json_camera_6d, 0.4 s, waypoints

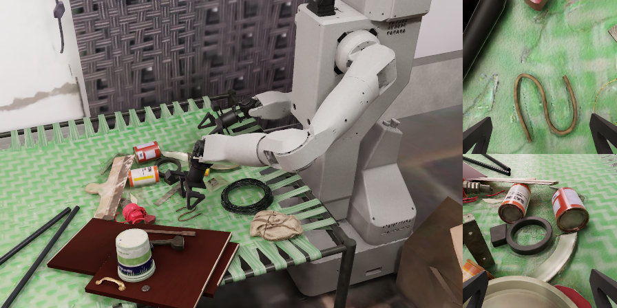R -111 -86 2226, -87 48 -4, -34 -54 77, 89. L -158 166 1977, -32 86 39, -27 -48 84, 88. Camera 1314, 0 -83 -56
{"right": {"position": [-0.111, -0.086, 2.226], "rotation": [-0.348, -0.686, -0.639, -0.337, -0.544, 0.768], "gripper": 0.089}, "left": {"position": [-0.158, 0.166, 1.977], "rotation": [-0.909, -0.163, -0.383, -0.266, -0.480, 0.836], "gripper": 0.088}}

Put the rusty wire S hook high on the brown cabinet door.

{"right": {"position": [-0.111, -0.086, 2.226], "rotation": [-0.348, -0.686, -0.639, -0.337, -0.544, 0.768], "gripper": 0.089}, "left": {"position": [-0.169, 0.214, 2.005], "rotation": [-0.912, -0.149, -0.382, -0.274, -0.471, 0.838], "gripper": 0.090}}
